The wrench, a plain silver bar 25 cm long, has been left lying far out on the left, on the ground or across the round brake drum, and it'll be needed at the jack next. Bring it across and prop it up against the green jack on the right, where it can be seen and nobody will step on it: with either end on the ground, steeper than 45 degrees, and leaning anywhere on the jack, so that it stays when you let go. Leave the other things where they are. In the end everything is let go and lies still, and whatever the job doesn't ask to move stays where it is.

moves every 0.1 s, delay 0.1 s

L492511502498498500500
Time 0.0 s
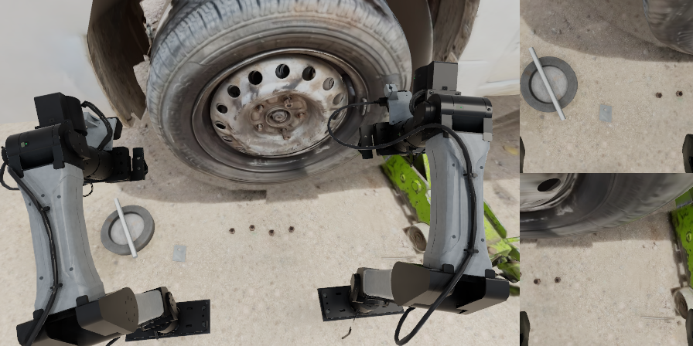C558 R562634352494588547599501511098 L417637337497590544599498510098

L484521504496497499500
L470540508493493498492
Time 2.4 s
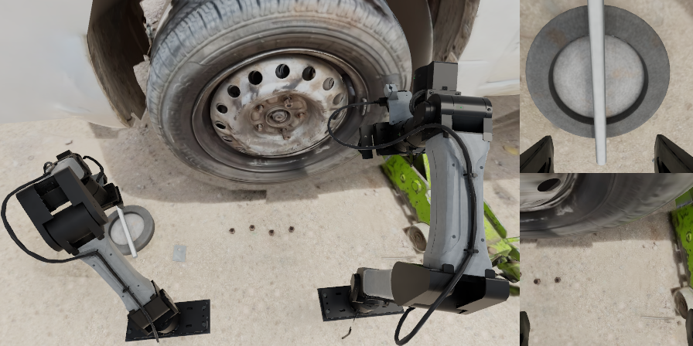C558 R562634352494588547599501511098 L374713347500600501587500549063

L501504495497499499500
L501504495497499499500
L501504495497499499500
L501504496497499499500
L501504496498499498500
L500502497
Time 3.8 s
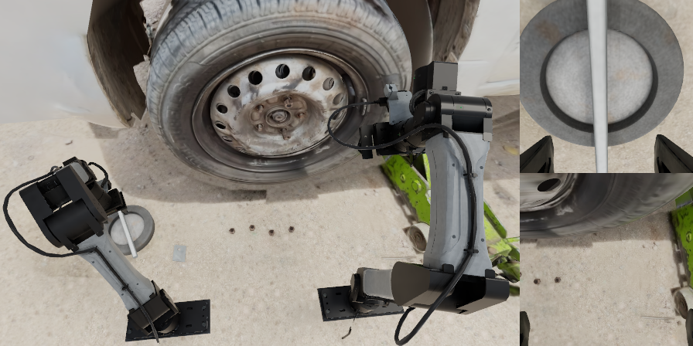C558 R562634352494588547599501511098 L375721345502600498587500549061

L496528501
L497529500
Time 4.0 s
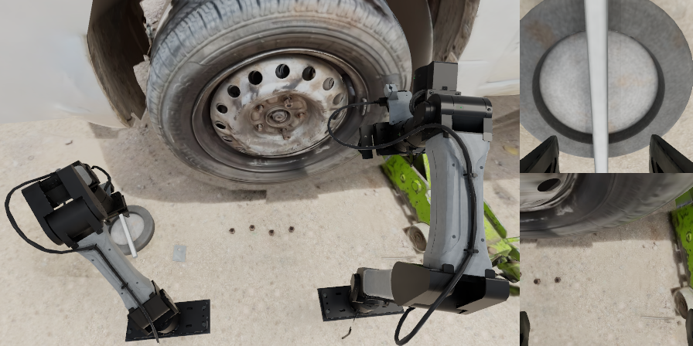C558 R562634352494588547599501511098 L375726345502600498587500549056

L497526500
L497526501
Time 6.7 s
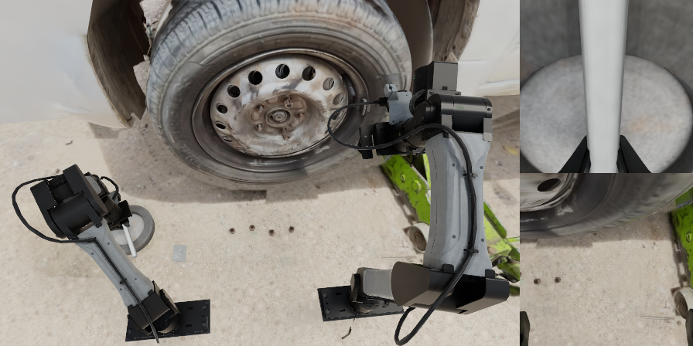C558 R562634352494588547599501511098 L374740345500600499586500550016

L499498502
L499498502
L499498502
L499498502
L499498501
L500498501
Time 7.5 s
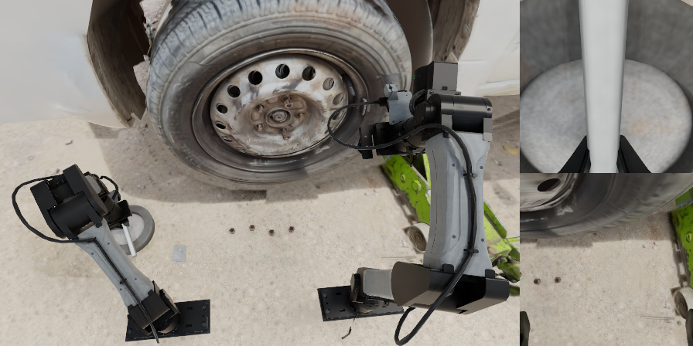C558 R562634352494588547599501511098 L373740346500600499587500550016

hold
R494504496500501502500 L502485500
R488508492501502504500 L504472500
R476515484502505509492 L514449497498497498490
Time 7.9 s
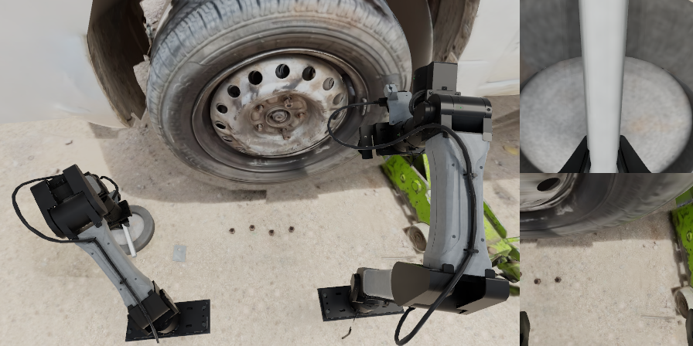C558 R562635351494588546599501510098 L374739345501600498587500550016

R468516478505507512492 L522426495496494497490
R463516477507509514492 L538420489492487495490
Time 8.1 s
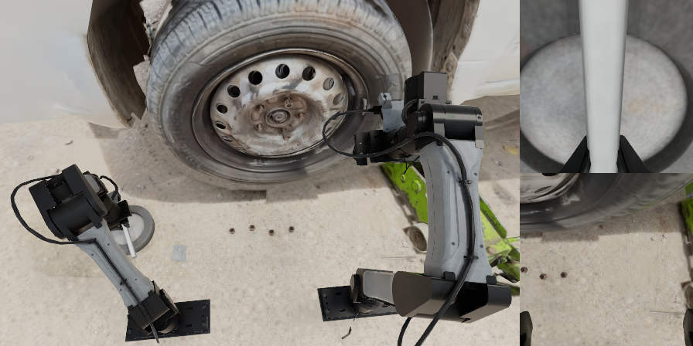C558 R557640346491589545599506509091 L376732343504600495586500551016

R462515479508510516500 L553425482488482492490
R463516482507511517493 L570443468482479487490
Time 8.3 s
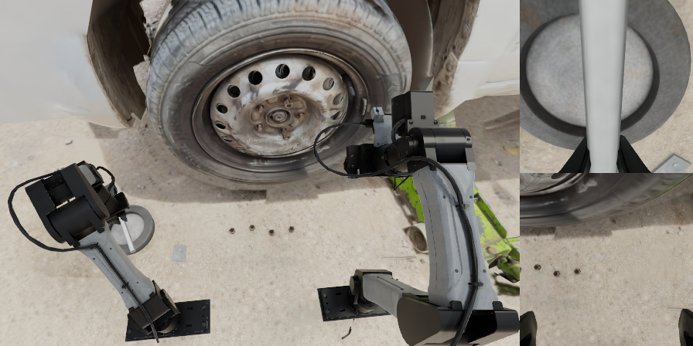C558 R552643342487588547599511507088 L379722344504600494584500554016

R464517484506512517495 L581456456477476482490
R465517484506513517494 L586464451476474480490
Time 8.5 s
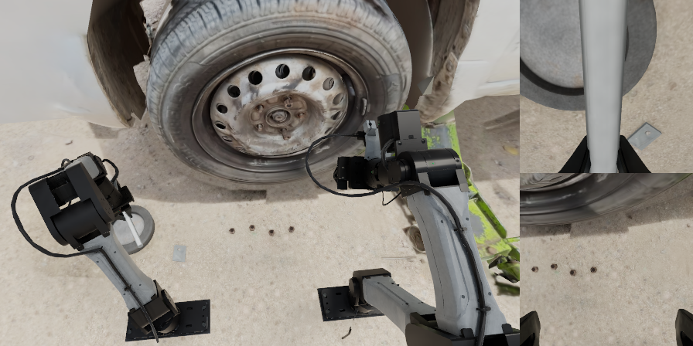C558 R545646337482586548598518505084 L389715342509599488580500561016

R466517485507514517500 L589466450476473479490
R468516485507516517493 L592466454477473477490
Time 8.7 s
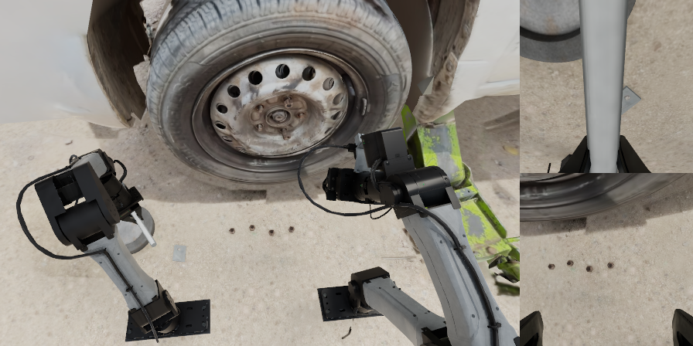C558 R539651333476584549597526503081 L401711337520596479573500568016

R469516486507517517495 L593466459478473476490
R469515488507519517494 L595466465480473475490
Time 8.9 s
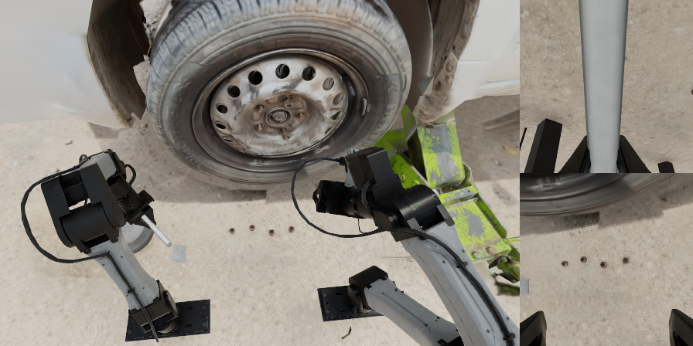C558 R532655328471581551595532501076 L413708332531591474566499575016

R470515489507520518500 L597466469480472474490
R471514491507521519493 L598469475481472473490
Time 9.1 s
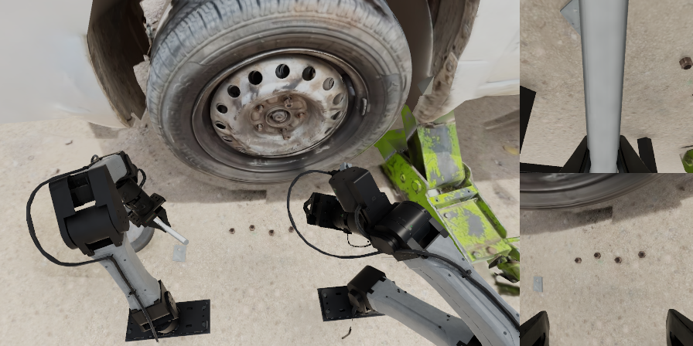C558 R526658322467578553592539500073 L426705329543586471558498582016

R471514492507523519495 L598472480482471473490
R474511494507523519494 L598475486484471473490
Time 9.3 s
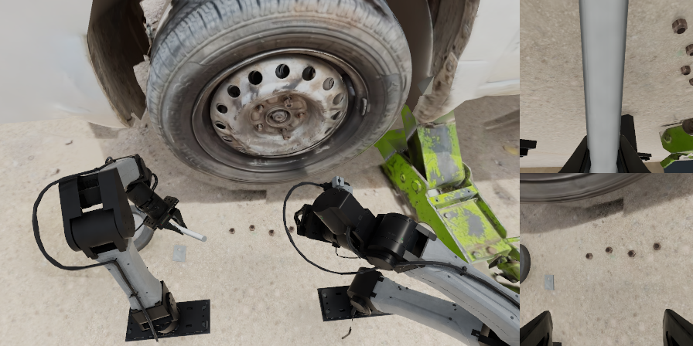C558 R521663318464576554589545497068 L440702326555578470550498587016

R476508496507522519500 L596477493487471474490
R482505501507521516493 L588478499491476480490
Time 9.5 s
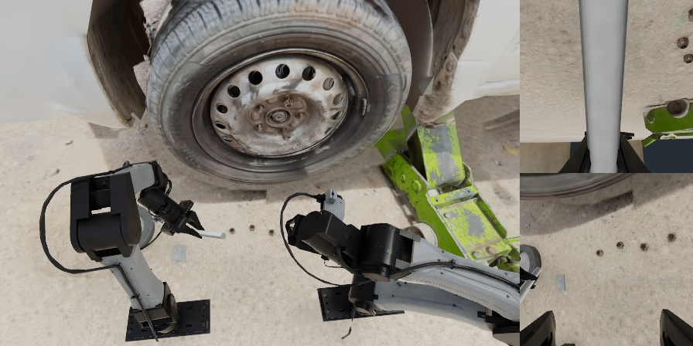C558 R515666314461573556586551493065 L454701323565570471541500591016

R486504502506518514495 L580479503493482485490
R490500504506515512493 L566486506496486491490
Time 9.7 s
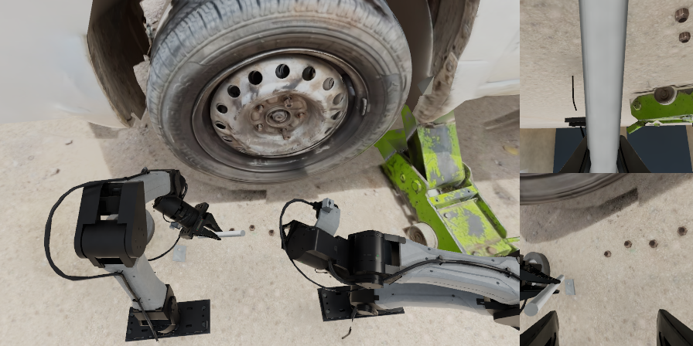C558 R512668313461570560582555488061 L467700322571566475534500594016

R494499504505511510500 L555494506496488495490
R498497506505509507500 L539501503496490498490
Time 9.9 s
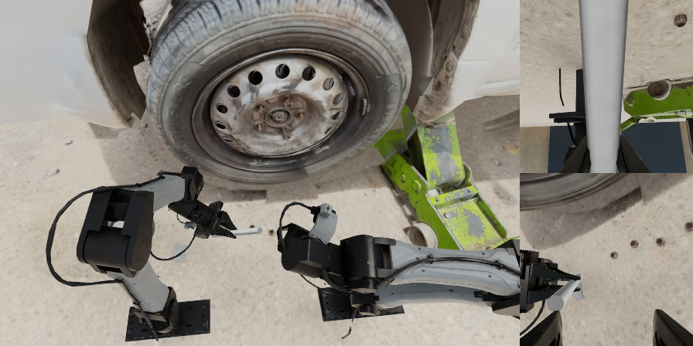C558 R510669312461568562579559484056 L477699322572565477531499595016

R500497506505506504500 L529504503497491500490
R502497506504505502500 L518501503498493499490
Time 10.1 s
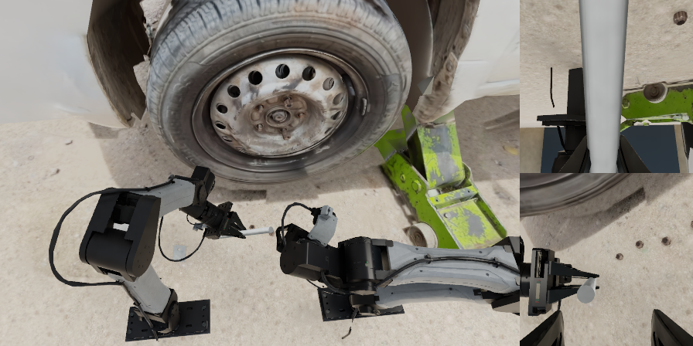C558 R509669312461566564576562482055 L483701323572566479529500596016

R503498505504504501500 L510498501499494498490
R503499505504503500500 L505495500499496497490
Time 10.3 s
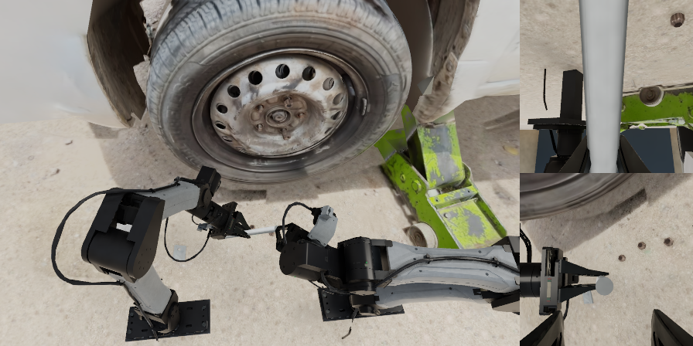C558 R509669312461566564575563481055 L485702324571567480526501597016

R503499505504502500500 L504495497498497497490
R503499504504502499500 L504493496499498496490
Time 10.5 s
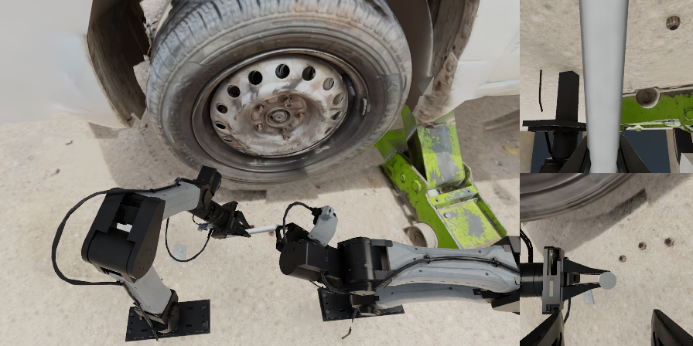C558 R509668312461565565575564481055 L485702324571568481525501597016

R503499504504502499500 L504493496499499496490
R503499504504502499500 L504493495499499496490
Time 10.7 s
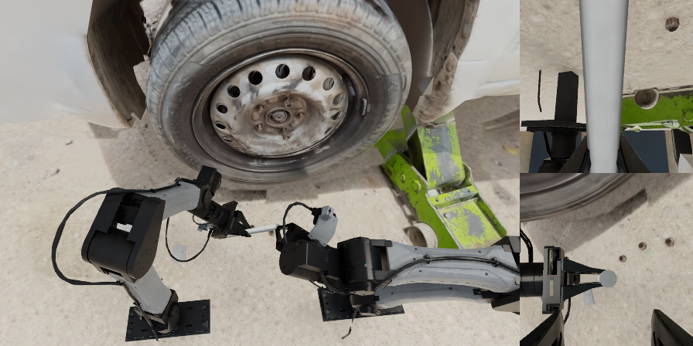C558 R509669312461565565575564481055 L485702325571568482524501597016

R503499504504502499500 L504493495499499496490
R503499504503502499500 L504493495499499496490
R503499504503502499500 L504493495499499496490
R503499504503502499500 L504493495499499495490
R503499504503502499500 L504493495499499495490
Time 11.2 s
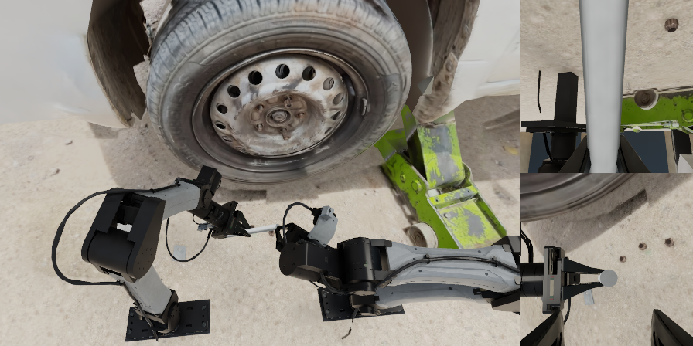C558 R509669312461565565575564481055 L485702325571568482524501597016

R503499504503502499500 L504492496499499496490
R503499504503502499500 L505492497499500495490
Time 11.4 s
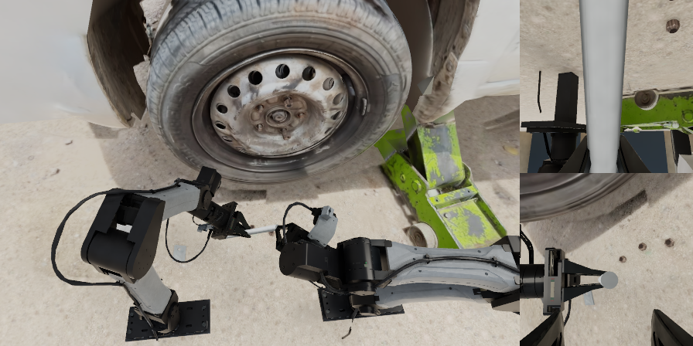C558 R509668312461565565575564481055 L485703324571568482523501597016

R503499503503502500500 L505492497499500495490
R502500502 L505492497499500495490
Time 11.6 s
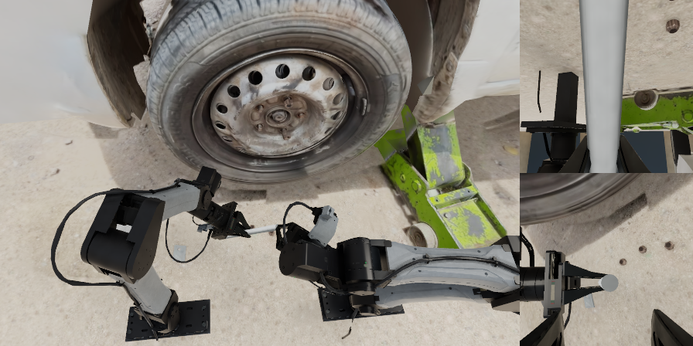C558 R509668313462564566575564481055 L485702324571568482523501597016

L505492497499500495490
L505492497499500495490
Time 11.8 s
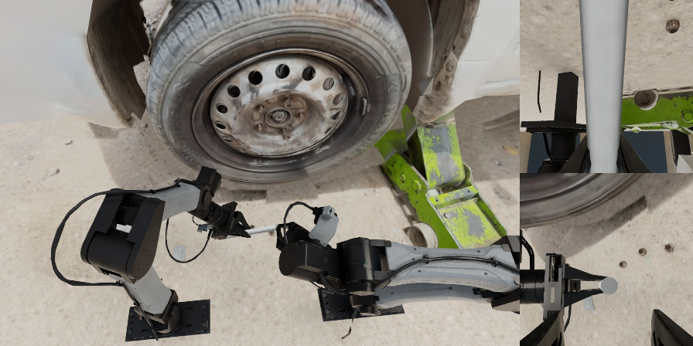C558 R510668313462564567575564481055 L485702324571568482523501597016

L505492497499500495490
L505492497499500495490
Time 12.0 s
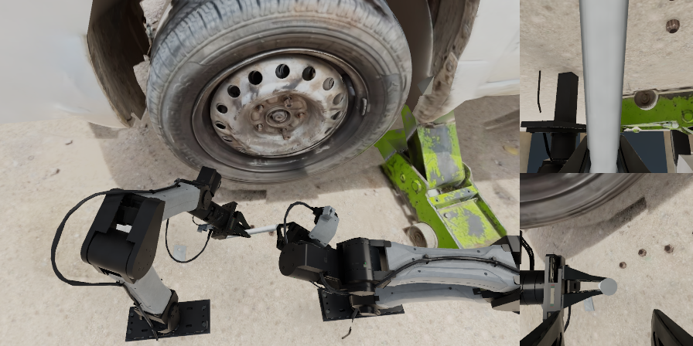C558 R510668313463564567575564481055 L485702324571568482523501597016

L505492497499500496490
L504493497499500496490
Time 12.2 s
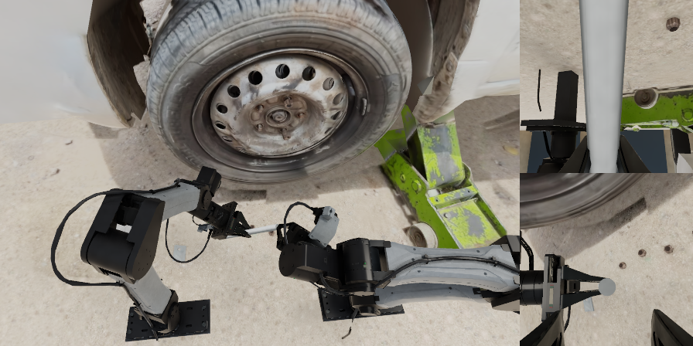C558 R510668313463563568575564481055 L485702324572567482523501597016

L503496497
L502498497
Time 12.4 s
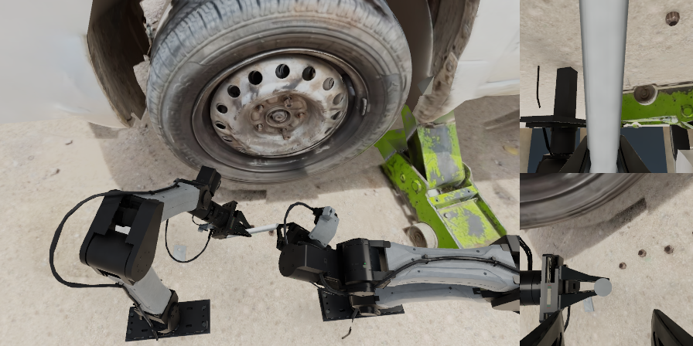C558 R510668313463563568575564482055 L486701324573566482523501597016

L501499497
L501499498
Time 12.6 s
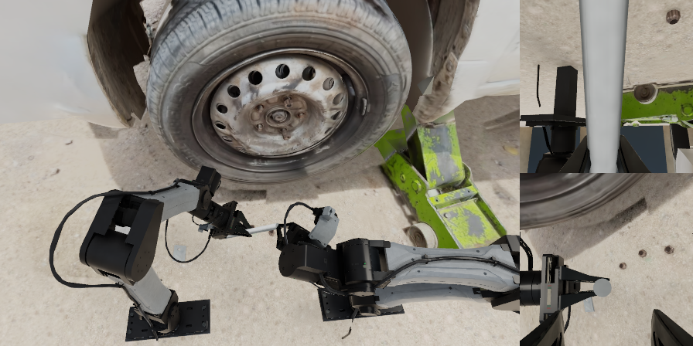C558 R510668313463563568575564482055 L486701324573566482523501597016

R491510506 L501499498
R483520511 L501499498
R480522513 L501499498
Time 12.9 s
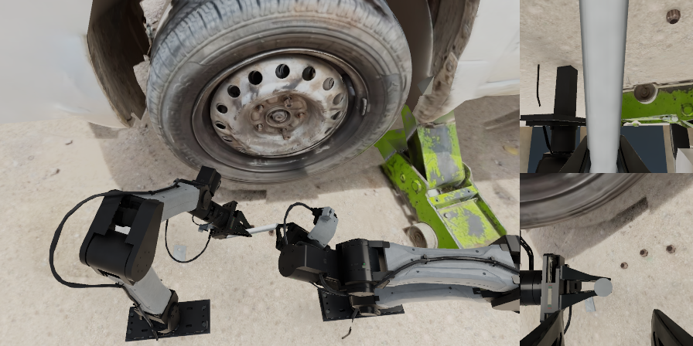C558 R509670314463563568574564481055 L486701324573566482523501597016

R477520512 L501499498
R476514509499496503500 L501499498
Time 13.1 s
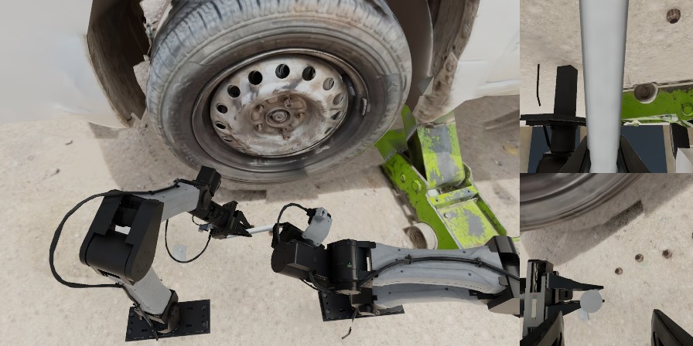C558 R507675316466564569576562480055 L486701324573565482523501597016

R477511507499496504500 L500500498
R480509506499496504500 L500500498
